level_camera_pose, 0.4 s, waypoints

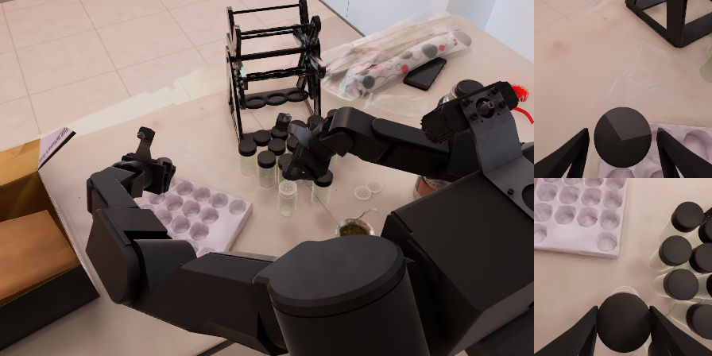R 51 731 656, -54 82 17, 29 0 96, 43. L -251 804 725, 26 57 78, 95 0 -33, 57. Camera 897, 0 76 65, 100 0 0
R513683414446582517529500596043 L437701431526557578595500467057

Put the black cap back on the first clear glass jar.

R511689415446582516529500596037 L437701431527557578595499468058
